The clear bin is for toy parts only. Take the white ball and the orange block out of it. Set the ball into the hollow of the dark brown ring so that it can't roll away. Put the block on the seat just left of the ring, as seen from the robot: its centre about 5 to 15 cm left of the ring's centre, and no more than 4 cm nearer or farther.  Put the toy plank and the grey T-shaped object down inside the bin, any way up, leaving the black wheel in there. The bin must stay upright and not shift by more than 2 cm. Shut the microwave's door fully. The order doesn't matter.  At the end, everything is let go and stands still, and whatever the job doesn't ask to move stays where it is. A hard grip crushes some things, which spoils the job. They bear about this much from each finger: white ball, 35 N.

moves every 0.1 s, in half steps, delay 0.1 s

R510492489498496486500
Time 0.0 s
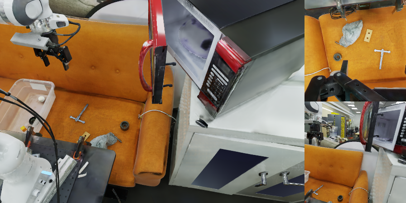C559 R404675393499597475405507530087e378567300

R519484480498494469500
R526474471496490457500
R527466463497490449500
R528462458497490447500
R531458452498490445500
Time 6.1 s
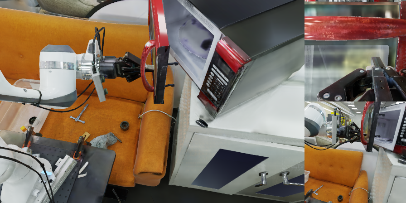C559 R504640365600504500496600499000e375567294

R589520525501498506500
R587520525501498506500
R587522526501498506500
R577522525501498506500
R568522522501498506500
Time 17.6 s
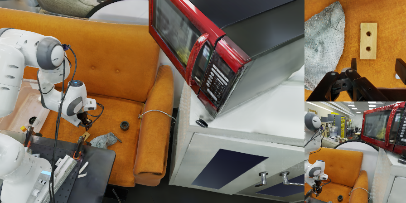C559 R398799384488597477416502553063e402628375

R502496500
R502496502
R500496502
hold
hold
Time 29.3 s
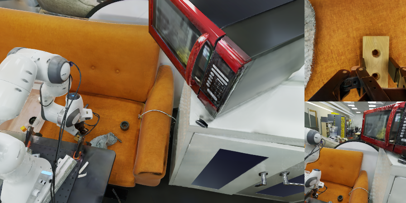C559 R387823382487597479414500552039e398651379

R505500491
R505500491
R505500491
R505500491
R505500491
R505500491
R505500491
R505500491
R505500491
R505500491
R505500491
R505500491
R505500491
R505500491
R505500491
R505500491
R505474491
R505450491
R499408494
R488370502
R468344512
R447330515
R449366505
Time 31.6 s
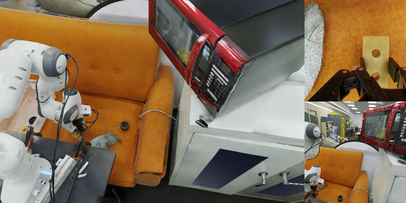C559 R387811383488597480415500552036e397640378

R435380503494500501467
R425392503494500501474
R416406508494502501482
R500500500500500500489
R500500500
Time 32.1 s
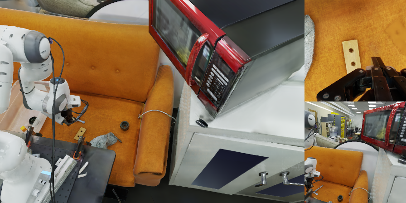C559 R376794388488597481414499551001e390624376

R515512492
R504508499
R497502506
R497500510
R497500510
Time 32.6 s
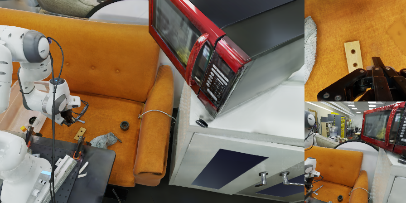C559 R377794386489597480415501552000e389624376

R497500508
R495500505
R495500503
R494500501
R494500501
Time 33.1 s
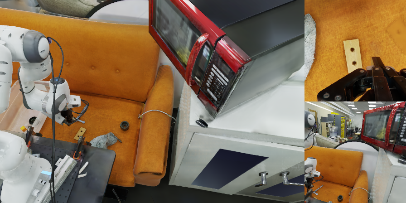C559 R377794387488597481414500551000e389624376

hold
hold
hold
hold
hold
R512518498502496498540
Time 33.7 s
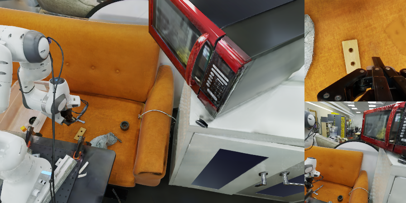C559 R377794387488597481414500551000e389624377

R525536497505490497540
R535558497509484495540
R543576496511482493540
R543588496513478494533
R537592495513478492524
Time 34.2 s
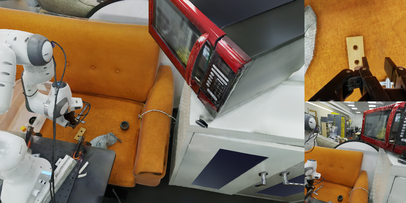C559 R380801387490598484411499546035e390630378

R526570500509482493514
R518564501507486495505
R516556504505490497500
R513550506505492497500
R513542506503492496500
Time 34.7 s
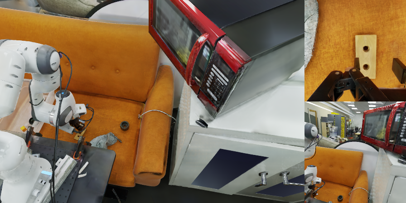C559 R384813385493599487409499541054e391643380

R512538504503492496500
R510532503502494498500
R508528503502494498500
R508526503502494498500
R508524503502494498500
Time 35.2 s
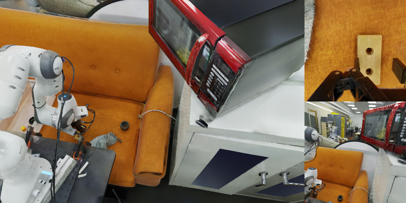C559 R384820385493599487408499540054e391650380

R508522503503494496500
R510520503503494496500
R510514503503494496500
R508510503503494496500
R508504503502494498500
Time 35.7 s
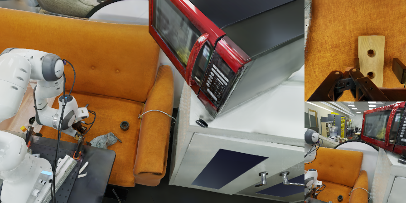C559 R385823385493599487408499540054e391653380

R508502503502494498500
R508500503502494498500
R508500503502494498500
R506500501
R504500501
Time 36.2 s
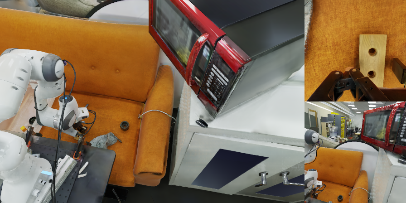C559 R385823385494599488407499538054e391653380

hold
hold
hold
hold
hold
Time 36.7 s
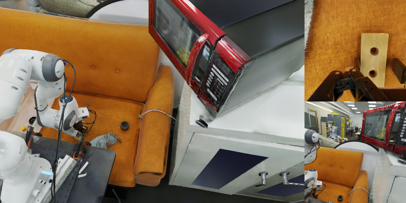C559 R386823385494599488407499537054e391653380

hold
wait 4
R502502498
R502506498
R502506498
R502504500
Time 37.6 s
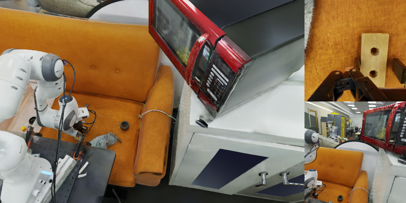C559 R386823385495599488407500537054e391653380

R500504500500500500460
R500504502500500500460
R500504502500500500460
R500504500500500500460
R502504498500500500462
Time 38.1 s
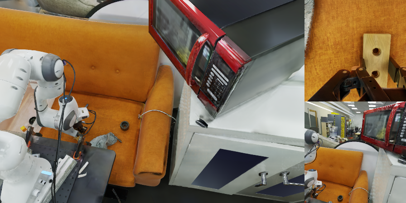C559 R386823385495599488407499537039e391653380

R502504498500500500462
R502504498500500500462
R502504500
R502504500
R502504500
R502504500
R502504500
R502504500
R502504500
R502504500
R502504500
R502504500
R502504500
R502504500
R502504500
R502504500
R502504500
R502504500
R502504500
R500498502
R499492504
R497484506
R495478507
R495478507
R495478507
R495478507
R495478507
R495480505
R496482499
R495486493
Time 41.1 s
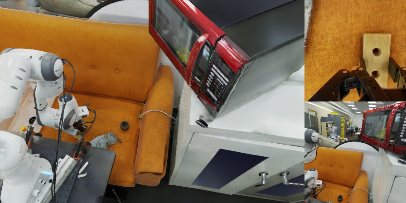C559 R386822387495599489407499537039e390652380

R495490491
R497496492
R499500496
hold
hold
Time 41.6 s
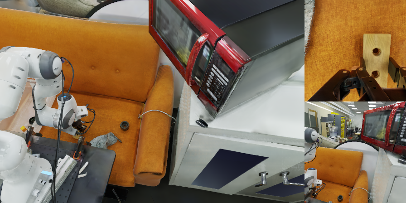C559 R385820386495599488407499537039e390650380

hold
R507480509
R514458518
R512422532
R506390541
R481376546
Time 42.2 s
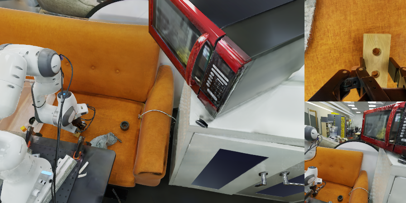C559 R386814390495599489407499537039e389643380

R455372546
R432388539
R421408531
R420428523
R423442519
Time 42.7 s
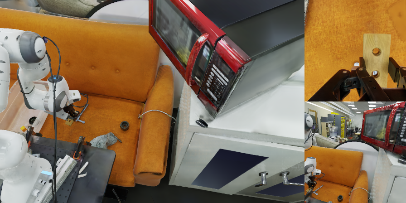C559 R377796399494599488407499537039e383627378

R426450520
R428454522
R428458524
R426460526
R424462526
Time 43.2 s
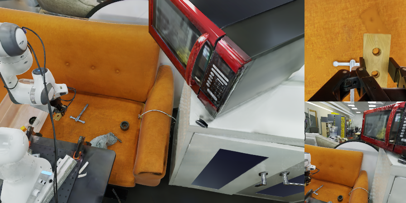C559 R362787403495599488407499537039e372619375

R421464529
R419466531
R417470533
R416472535
R416474535
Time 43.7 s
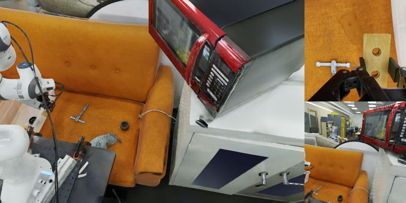C559 R344780406495599488407500537039e362614371

R418478537
R418480537
R420484537
R420486539
R420492539
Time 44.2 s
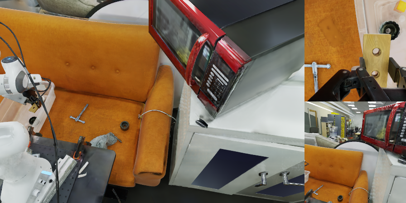C559 R329776410494599488407499537039e354612368

R419496541
R419504541
R419514543502500498490
R419530543
R421544543
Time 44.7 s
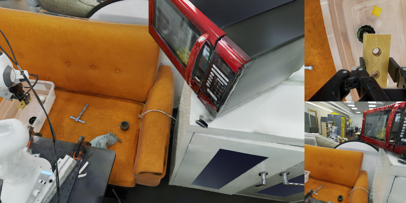C559 R312772414494599488407499537039e346613365

R427562544
R435576543
R458568539
R473574537
R483572534
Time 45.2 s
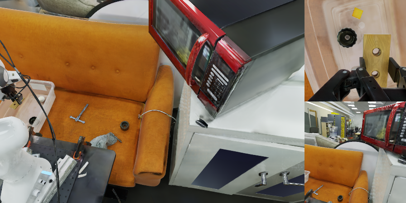C559 R298780417494599487407499537039e339623366

R485570532
R490560529
R492556525
R497550524
R499546524
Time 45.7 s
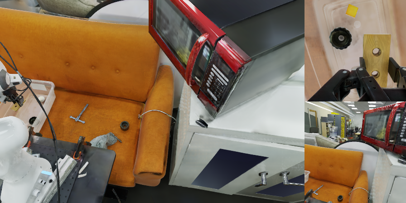C559 R296787418494599487407499537039e337630367

R501542522
R503540521
R503540521
R503540519
R503534519
